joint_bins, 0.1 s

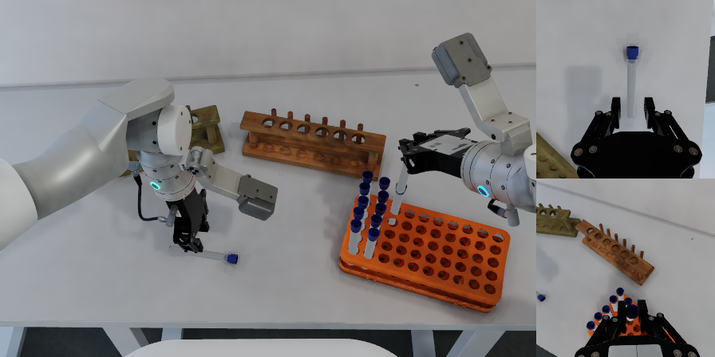R joints 66 63 -60 -118 104 45 -34, 506 -156 243, 69 34 -64, 45 -89 1, 14. L joints -95 32 107 -78 -19 31 -69, 471 136 64, -2 -10 -99, -98 18 0, 27. Camera 24 7 878, 56 3 -83, 1 -100 -3

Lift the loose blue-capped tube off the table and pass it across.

126 128 126 128 126 127 129 0 131 127 129 129 128 128 131 98
